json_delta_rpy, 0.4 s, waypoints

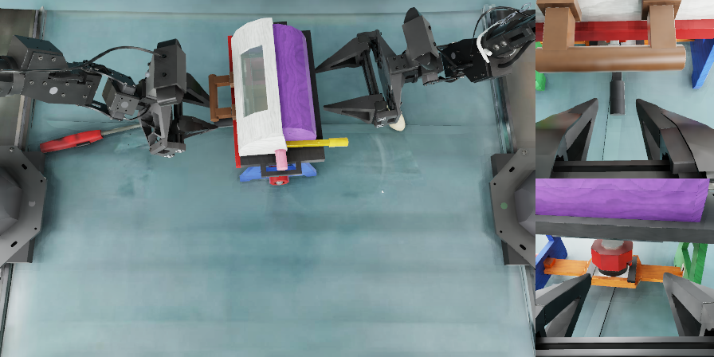R 187 -96 86, -18 98 -10, 98 18 1, 61. L 141 98 75, 7 -74 -67, -100 -8 -1, 32. Camera -155 2 783, 26 0 -97, 1 -100 0

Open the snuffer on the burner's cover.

{"right": {"position": {"x": -0.2, "y": -0.3, "z": -0.3}, "rotation": {"roll": -0.1, "pitch": 0.0, "yaw": -0.1}, "grip": 0.93}, "left": {"position": {"x": -9.1, "y": 10.2, "z": 8.3}, "rotation": {"roll": -11.7, "pitch": 9.3, "yaw": 1.0}, "grip": 0.51}}
